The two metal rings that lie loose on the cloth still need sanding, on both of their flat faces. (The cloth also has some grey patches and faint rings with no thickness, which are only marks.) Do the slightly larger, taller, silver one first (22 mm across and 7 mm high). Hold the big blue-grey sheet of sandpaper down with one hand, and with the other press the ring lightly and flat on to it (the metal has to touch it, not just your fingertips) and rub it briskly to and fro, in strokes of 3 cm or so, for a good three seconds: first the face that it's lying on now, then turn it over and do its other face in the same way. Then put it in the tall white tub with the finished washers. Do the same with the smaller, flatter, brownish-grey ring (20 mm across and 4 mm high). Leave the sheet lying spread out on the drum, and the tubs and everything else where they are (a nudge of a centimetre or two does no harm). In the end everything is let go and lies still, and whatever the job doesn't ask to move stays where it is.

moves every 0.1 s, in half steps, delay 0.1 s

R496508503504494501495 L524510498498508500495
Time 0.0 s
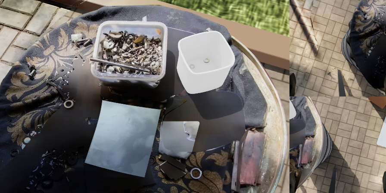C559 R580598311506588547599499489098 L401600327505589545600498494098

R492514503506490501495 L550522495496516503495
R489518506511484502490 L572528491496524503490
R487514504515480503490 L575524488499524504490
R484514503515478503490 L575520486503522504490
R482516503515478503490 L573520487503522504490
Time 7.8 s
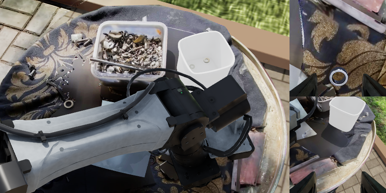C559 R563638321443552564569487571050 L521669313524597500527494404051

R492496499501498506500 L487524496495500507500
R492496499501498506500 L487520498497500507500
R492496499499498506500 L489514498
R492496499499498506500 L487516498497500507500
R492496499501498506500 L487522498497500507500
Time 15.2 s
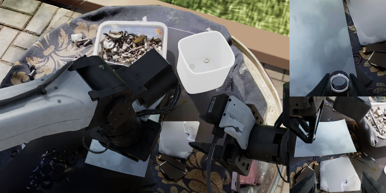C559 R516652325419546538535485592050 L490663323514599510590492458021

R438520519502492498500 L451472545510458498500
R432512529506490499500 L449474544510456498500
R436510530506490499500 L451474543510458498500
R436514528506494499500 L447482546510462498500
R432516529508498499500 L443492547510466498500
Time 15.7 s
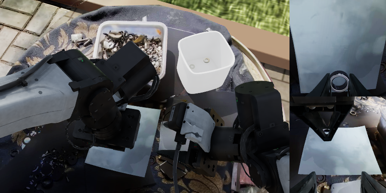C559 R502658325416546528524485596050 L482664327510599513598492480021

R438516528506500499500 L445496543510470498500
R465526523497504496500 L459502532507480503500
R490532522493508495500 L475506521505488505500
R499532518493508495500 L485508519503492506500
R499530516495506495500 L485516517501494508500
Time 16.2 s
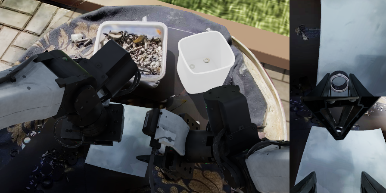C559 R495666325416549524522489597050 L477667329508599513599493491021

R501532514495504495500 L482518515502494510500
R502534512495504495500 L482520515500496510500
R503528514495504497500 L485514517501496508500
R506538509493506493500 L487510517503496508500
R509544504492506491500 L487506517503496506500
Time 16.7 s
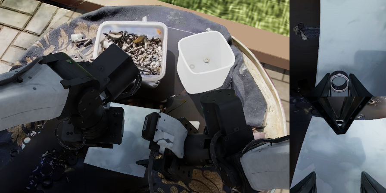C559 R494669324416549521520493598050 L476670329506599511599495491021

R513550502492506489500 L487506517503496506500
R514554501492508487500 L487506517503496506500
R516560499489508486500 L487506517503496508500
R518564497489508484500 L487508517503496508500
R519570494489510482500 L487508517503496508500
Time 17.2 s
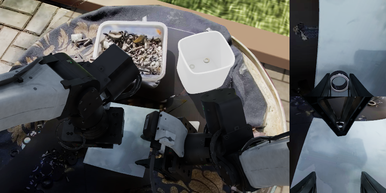C559 R494670324414547519519495598050 L476670329506599511599495491021

R519572494488510480500 L487506517503496506500
R521572494488510480500 L487506517503496506500
R520570496490512479500 L487506517503496506500
R520570496490512477500 L487506517503496506500
R522570496490512477500 L487506517503496506500
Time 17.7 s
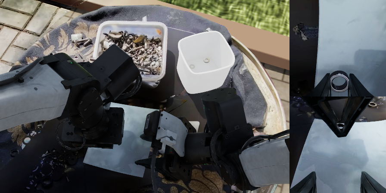C559 R494670324413546518518496598050 L476670329506599511599495491021

R522570496490512477500 L487506517503496506500
R522570496490512477500 L487504517503496506500
R522570496490512477500 L489504516503496506500
R522570496490512477500 L488502514503496506500
R522570496490512477500 L488502514503498506500
R522570496490512477500 L490502514503498506500
R522570496490512477500 L490502514503498506500
R522570496490512477500 L490502514503496506500
R522570496490512477500 L490502514503496506500
R522570496490512477500 L511502494505506505500
R522570496490512477500 L533502472505514505500
R522570496490512477500 L540500464505518505500
R522570496490512477500 L514500489500506502500
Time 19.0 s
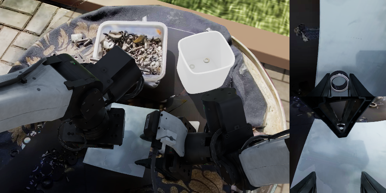C559 R494670324413546518518496598050 L476670329502599515599500489021

R522570496490512477500 L490500514495494497500
R522570496490512477500 L467500532495484495500
R522570496490512477500 L449498546495478495500
R522570496490512477500 L429498558498474500500
R524570496490512477500 L458498536505486505500
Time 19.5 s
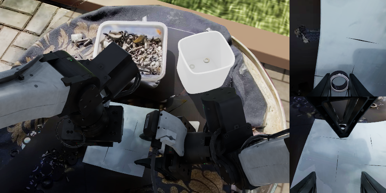C559 R493669325413546518518495598050 L475670330509599508599491495021

R525572493490514477500 L486496513510500512500
R527572491490514477500 L508498488513512518500
R529572491489514475500 L529498470513518516500
R529572491487514476500 L547498455510522510500
R529570491490514477500 L521498480503510504500
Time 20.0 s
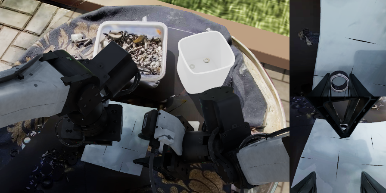C559 R493670325413546518518495598050 L476670329503599513599498490021

R529570491490514477500 L489498508498496500500
R529570491489514475500 L458498536498484498500
R529572491489514475500 L438498552500478498500
R529570491490514477500 L427496558500474500500
R529570491490514477500 L462496525503490506500
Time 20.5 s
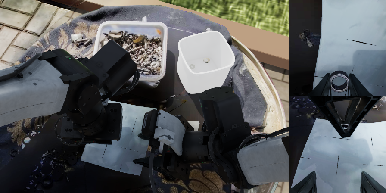C559 R493669325413546518518495598050 L475670331509599509600492495021

R529572491489514475500 L489494506508502513500
R531572490487514476500 L510494486513512516500
R531572490488514478500 L531494468513518514500
R531572490488514478500 L546494453508524509500
R531572490488514478500 L522494476503510504500
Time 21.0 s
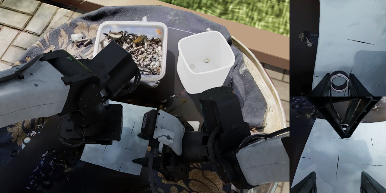C559 R493670325413546518518495598050 L477670329504599513599497490021

R529572491488514478500 L488496510500496500500
R529570491488514478500 L455498541500484500500
R531570490488514478500 L436498552500476500500
R531570490488514478500 L429496556500476500500
R531572490488514478500 L464496525501490504500
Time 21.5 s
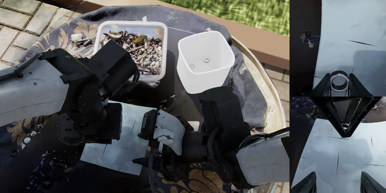C559 R493670325413546518518495598050 L475670331508599509600492495021

R529572491488512478500 L489496504508502511500
R529570491488512478500 L512494486513512514500
R529570491488512478500 L530494466513520514500
R529570491488512478500 L546496451508524511500
R528570489488512478500 L522496474503512504500
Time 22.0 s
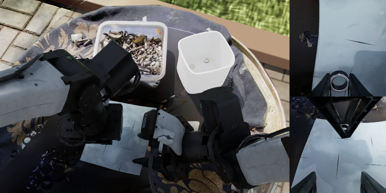C559 R493670325413546518518495598050 L477670329504599513599497490021

R528570489488512478500 L487496508500496500500
R528570489488512478500 L452498539498482498500
R529570491488512478500 L436502550498476498500
R529570491488512478500 L428500554498476500500
R528570489488512478500 L464498523503490506500
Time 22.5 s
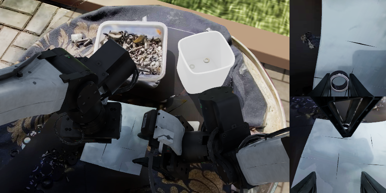C559 R493670325413546518518495598050 L475670331508599509600492496021

R528570489488512478500 L490498502508502511500
R528570489488512478500 L509498484511512516500
R529570491488512478500 L530498464511520514500
R528570489488512478500 L546498449508524511500
R528570489488512478500 L522498474503512504500
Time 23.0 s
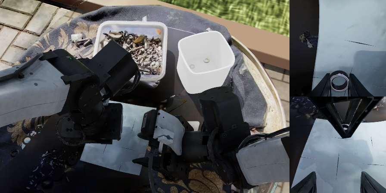C559 R493670325413546518518495598050 L477670330504599514600498490021

R529570491488512478500 L489500504498496500500
R529570491488512478500 L452500535498484498500
R529570491488512478500 L436500548498476498500
R528570489488512478500 L423498557498474502500
R528570489488512478500 L461496521501490506500
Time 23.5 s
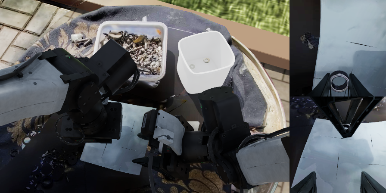C559 R493670325413546518518495598050 L475670332509599509600492496021

R528570489488512478500 L490494502508502511500
R529570491488512478500 L511494484511512514500
R528570489488512478500 L530494464511520514500
R528570489488512478500 L548496449508524509500
R529570491488512478500 L524498473503512504500
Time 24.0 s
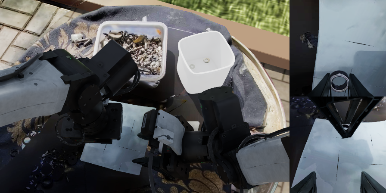C559 R493670325413546518518495598050 L477670330504599513599497490021

R529570491488512478500 L489498506498496500500
R528570489488512478500 L450502540498482500500
R528570489488512478500 L434500553500476500500
R528570489488512478500 L425500556500474502500
R529570491488512478500 L463498521501490504500
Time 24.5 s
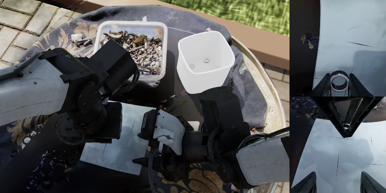C559 R493670325413546518518495598050 L475670332508599509600492495021

R529570491488512478500 L490496500506502511500
R528570489488512478500 L511496482511512514500
R528570489488512478500 L532496464510520512500
R528570489488512478500 L548498449508524509500
R529570491488512478500 L524498473503512504500
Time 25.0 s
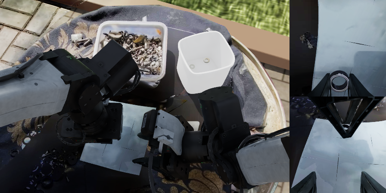C559 R493670325413546518518495598050 L477670330504599513599497490021

R528570489488512478500 L485502507498496500500
R528570489488512478500 L448504538498482500500
R528570489488512478500 L432506551498476500500
R529570491488512478500 L421502557501474504500
R529570491488512478500 L458502524501490508500
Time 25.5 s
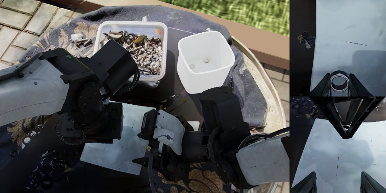C559 R493670325413546518518495598050 L475670332509599509600492496021

R529570491488512478500 L489502498506504513500
R528570489488512478500 L511500480511512514500
R528570489488512478500 L532500462511520514500
R528570489488512478500 L545502445506524511500
R528570489488512478500 L521502470501512504500
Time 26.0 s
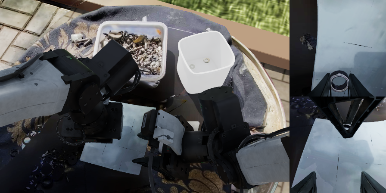C559 R493670325413546518518495598050 L477670330504599514599497490021

R528570489488512478500 L485504505498496500500
R531570490488514478500 L449504534496484501500
R531570490488514478500 L437504544496478501500
R529570491488512478500 L431502547499478504500
R528570489488512478500 L435500542501480506500
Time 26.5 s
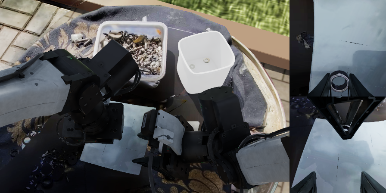C559 R493670325413546518518495598050 L475670332508599510600493495021

R528570489488512478500 L443498535504486509500
R528570489488512478500 L454498527509490515500
R529570491488512478500 L461498521511494518500
R531570490488512478500 L467496518511498518500
R528570489488512478500 L470496516513498518500
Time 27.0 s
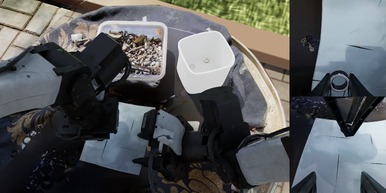C559 R493670325413546518518495598050 L475670332511599507599489497021

R528570489488512478500 L475496511513500518500
R528570489488512478500 L479496508511502518500
R529570491490512477500 L483496505511502516500
R528570489488512478500 L488496502508502513500
R528570489488512478500 L488498502508502513500
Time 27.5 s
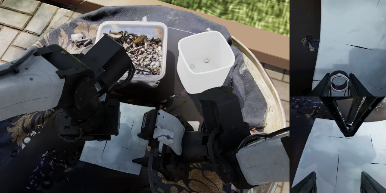C559 R493670325413546518518495598050 L475670332508599510600492496021

R529570491488512478500 L488498502506502511500
R531570490488514478500 L488498502506502509500
R529570491488512478500 L488498502506500509500
R528570489488512478500 L488498502506500509500
R528570489488512478500 L500500500500500500500
R528570489488512478500
R529570491488512478500
R529570491488512478500
R529570491488512478500
R528570489488512478500
R528570489488512478500
R528570489488512478500
R529570491488512478500
R531570490488512478500
R528570489488512478500
R528570489488512478500
R523528502501514482500 L505470505507500495500
R519488513512514486500 L508442509512500490500
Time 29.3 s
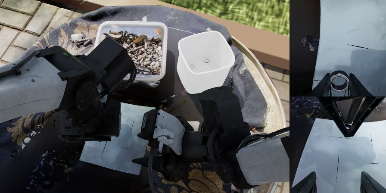C559 R493670325413546518518495598050 L475670332507599511600493495021

R518460519519514491500 L506434509520506486500
R513434524526512495500 L503428508527512483500
R505414528529508503500 L502432502531518480500
R504432522523506502500 L504448497522518486500
R510452512503504506500 L502448491524524487500
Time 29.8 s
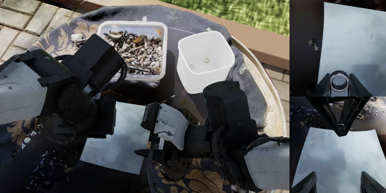C559 R494660328415544527523484596050 L474664333514597521599488490021

R518464507487502506500 L502444491532530484500
R515454505480500512500 L501434486537534481500
R510432512483500517500 L503428483541538478500
R502420512484498521500 L502432479539538481500
R499422508480498522500 L504440475538540483500
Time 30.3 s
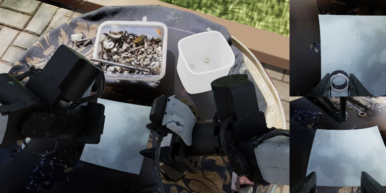C559 R497658325413546519523502597050 L473657332529588538594481472021

R497424505478498522500 L505440473537540481500
R496426503477498520500 L507440470539542481500
R496426501477500520500 L509440470539542481500
R496424503477500520500 L510442468539544481500
R496426501475500521500 L510444466537544481500
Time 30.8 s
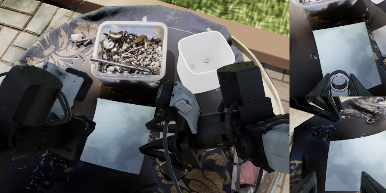C559 R496651322409541508520525595050 L471649329546572552585481450021

R494426501475500521500 L510444464538544483500
R494428499475498521500 L511444461539546481500
R495428497473498521500 L513444461539546481500
R495428497473498521500 L512446457540546483500
R495428497473500519500 L516444456541548482500
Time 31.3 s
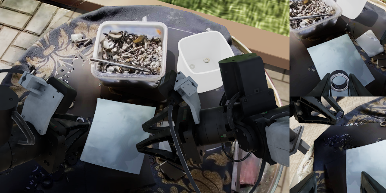C559 R495644319405532499516547587050 L470642325564553556571487431021

R495428495473500519500 L516444454541548480500
R495428495473500519500 L516444452541548482500
R493430495473498519500 L515446448541548482500
R494432491471498520500 L515444448543548482500
R492436489469498518500 L515446447543548482500
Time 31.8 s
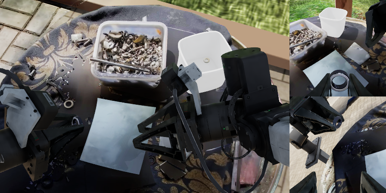C559 R493636318403522494509564576050 L470634322580531552555499416021

R493440483464496517500 L516448444541548482500
R491450475460496515500 L516448442541548482500
R493456473458496514500 L516450442542548484500
R490458469452496513500 L518458442540548485500
R489460472449496511500 L518466442538548487500
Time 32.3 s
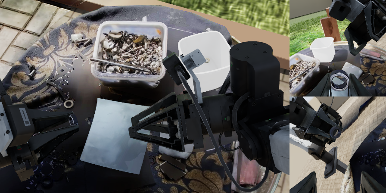C559 R492627316401508490499574567050 L471624317592507539538517409021

R485466472443494508500 L520470441538548487500
R484476477438494505500 L522470443538548487500
R481492483443496500500 L526480451527540493500
R480502489451500497500 L523490457518532497500
R481500495467502498500 L522482465518524497500
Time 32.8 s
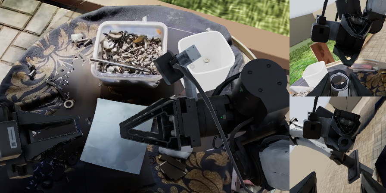C559 R488620311401498484491587548050 L474620313598493521522533408021

R482496499482504499500 L523478469517520495500
R483496505486506501500 L524474473517520495500
R483494507492508501500 L526472473517520495500
R483494507492508501500 L526470475517518495500
R488494510496510503500 L522470476517516495500
